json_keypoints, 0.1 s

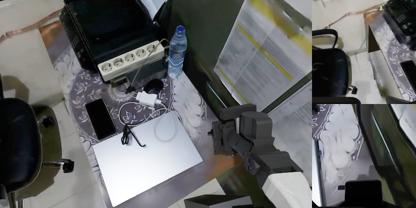R 253 -338 55, 60 -3 -80, -3 -100 2, 62. L 338 311 240, 78 2 -63, 2 -100 -1, 74. Camera 143 -79 699, 41 -9 -91, -22 -98 0
{"right": {"points": [180.2, -333.4, 150.8, 254.1, -296.8, 54.5, 251.3, -378.3, 56.0]}, "left": {"points": [244.0, 308.9, 314.9, 338.4, 264.0, 239.4, 336.8, 358.0, 240.2]}}

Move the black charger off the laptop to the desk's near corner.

{"right": {"points": [173.6, -332.8, 119.0, 240.2, -303.4, 19.0, 239.2, -363.8, 18.8]}, "left": {"points": [244.0, 308.9, 314.8, 338.3, 264.0, 239.2, 336.7, 358.0, 240.0]}}
